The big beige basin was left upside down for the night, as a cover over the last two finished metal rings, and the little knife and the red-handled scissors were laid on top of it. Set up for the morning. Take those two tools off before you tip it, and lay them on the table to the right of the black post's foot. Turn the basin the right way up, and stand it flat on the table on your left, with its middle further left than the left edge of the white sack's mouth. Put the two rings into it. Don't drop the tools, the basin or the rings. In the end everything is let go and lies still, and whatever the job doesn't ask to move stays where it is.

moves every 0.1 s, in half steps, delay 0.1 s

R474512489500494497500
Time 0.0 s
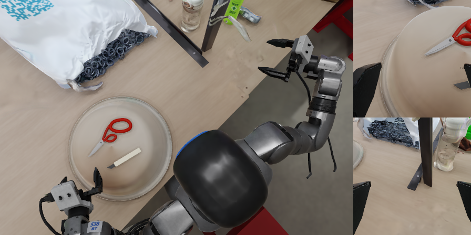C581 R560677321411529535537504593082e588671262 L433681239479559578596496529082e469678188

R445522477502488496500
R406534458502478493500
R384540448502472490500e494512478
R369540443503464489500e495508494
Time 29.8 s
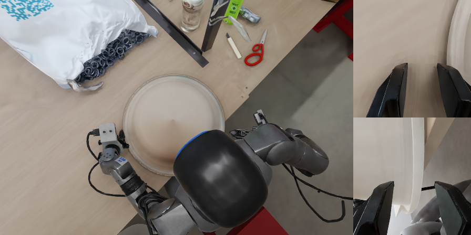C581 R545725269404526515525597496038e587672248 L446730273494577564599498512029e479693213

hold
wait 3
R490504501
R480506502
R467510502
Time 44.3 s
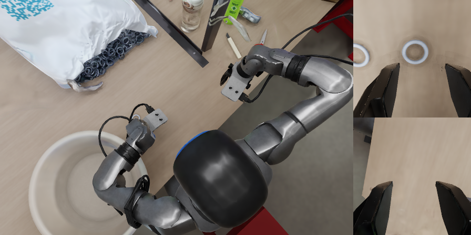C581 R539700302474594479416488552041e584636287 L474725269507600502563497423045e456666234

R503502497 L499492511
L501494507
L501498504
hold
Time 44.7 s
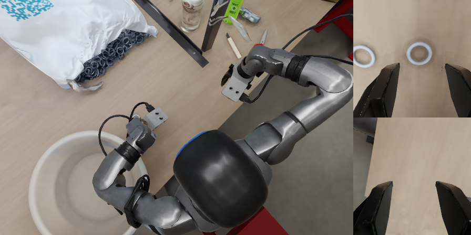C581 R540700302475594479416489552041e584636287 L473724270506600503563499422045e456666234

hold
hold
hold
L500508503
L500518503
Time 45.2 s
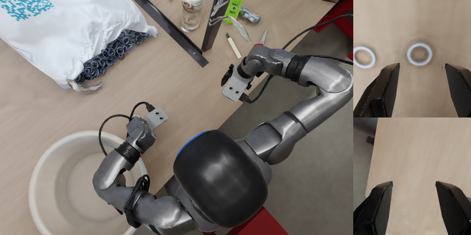C581 R540700301474594479416489553041e584635287 L474724271506600504563499422045e456666234

L500526503
L499530499
L499528499
L500526497
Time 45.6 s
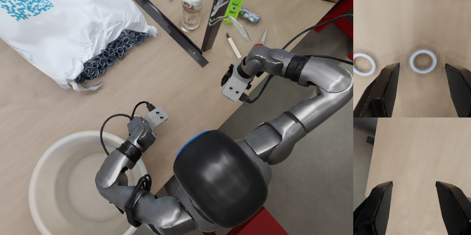C581 R540700301474594479416489553041e584635287 L474728272506600504563499422045e458668235

L500522497
L499518496
L500512494
L502508493
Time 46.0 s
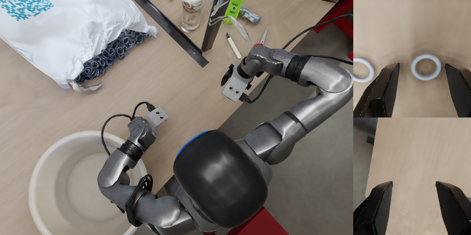C581 R540700301474594479416489553041e584635287 L473730272506600504563500422045e458669235

L503506495497500500460
L502506493497500500460
L502506493497500500469
L500506494497500500472
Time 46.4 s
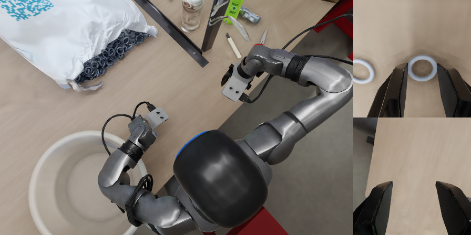C581 R540700301474594479416489553041e584635287 L474730272506600504563500422028e458669235

L499506493497500500472
L500506494497500500472
L502506493
L502506493
L502506493
L502506493
L502506493
L500506494
L500506494
L502506493
L502506493
L503490495
L503474495
L511434509509494492490
L518400524521488484490
L513378523531484475490
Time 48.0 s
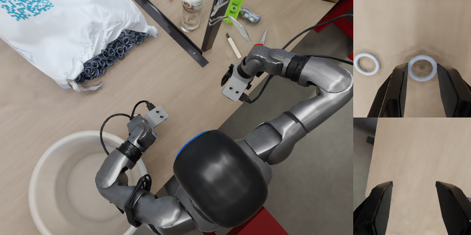C581 R540700301474594479416489553041e584635287 L474722274508599509565502424028e456666233

L503372519534484469490
L486370505539482468490
L478374493539482465490
L453378483537484467490
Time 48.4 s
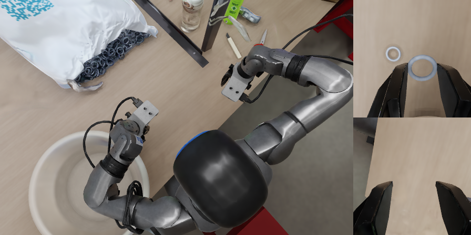C581 R540700301474594479416489553041e584635287 L471701274522592531576504435028e451661223

L437378481537488470490
L416396475528492475490
L401412473523494477490
L388450461512494484490
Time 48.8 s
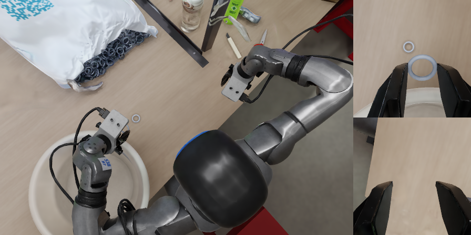C581 R540700301474594479416489553041e584635287 L457683269534582547581500441028e450655208

L381482448503494489490
L392530436493492498490
L408564429487492503490
L435596427483494507490
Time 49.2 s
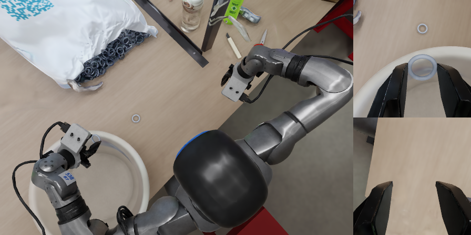C581 R540700301474594479416489553041e584635287 L438688259536581546583494445028e451654202

L452606433482496510490
L467610430484496512490e510514478
L472606423484496515490e511512474
L480604414486494515490
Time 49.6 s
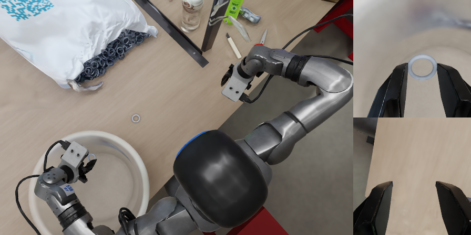C581 R540700301474594479416489553041e584635287 L433706247531588537585493447028e453658199

L482600417489494518490
L483582445495496515490
L484568476498496513490
L488544489499496508490
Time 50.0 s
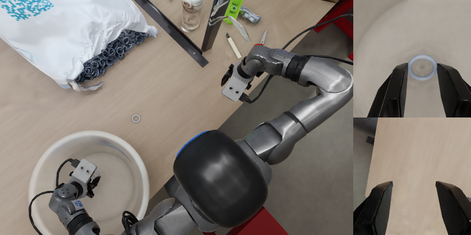C581 R540700301474594479416489553041e584635287 L431723235523592532586496450028e455661195

L491526490
L493508493
L496504493
L495500494500498500517
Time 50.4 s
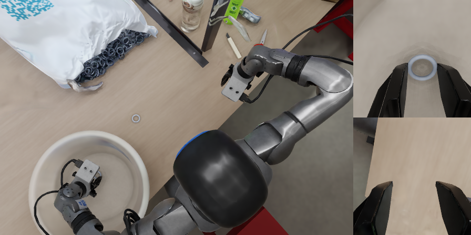C581 R540700301474594479416489553041e584635287 L430728235520592532587498450028e456665196

L495500494500498500517
L498498494500498500513
L497498497
L496498496
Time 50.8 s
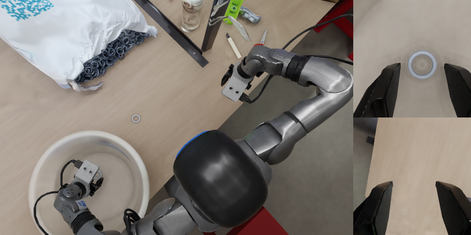C581 R540700301474594479416489553041e584635287 L430728234520593532587499451043e456665196

L497498497
hold
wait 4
L500488497
L499474499
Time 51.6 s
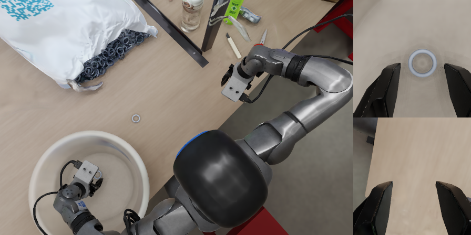C581 R540700301474594479416489553041e584635287 L429728234519593532587499451043e455664196

L502450517496498498500
L503432537493496495500
L503410564492492494500
L504398580492488494500
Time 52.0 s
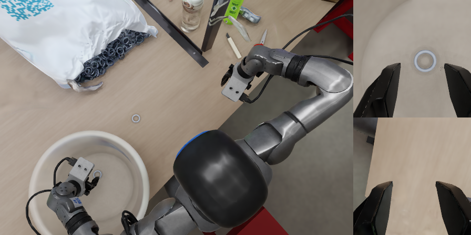C581 R540700301474594479416489553041e584635287 L428716239519593530589497454043e454658197

L514390576493486498500
L520390562493486501500
L539390556500488503500
L546388555504488507500
